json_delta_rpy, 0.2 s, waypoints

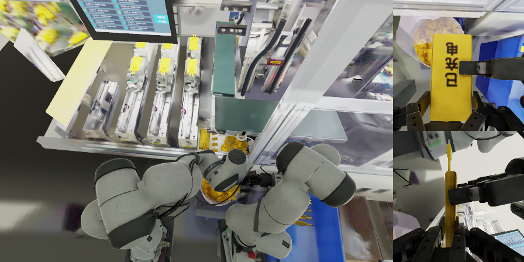R 267 -220 170, 7 99 -11, 21 9 97, 18. L 221 -191 181, -2 -14 -99, -5 -99 14, 75. Camera -86 3 1206, 52 2 -85, 6 -100 2

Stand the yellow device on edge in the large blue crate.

{"right": {"position": {"x": 0.0, "y": -0.3, "z": 0.5}, "rotation": {"roll": 0.3, "pitch": 0.5, "yaw": 0.1}, "grip": 0.00}, "left": {"position": {"x": 0.1, "y": 0.4, "z": 1.9}, "rotation": {"roll": 0.1, "pitch": 0.0, "yaw": -0.1}, "grip": 0.99}}
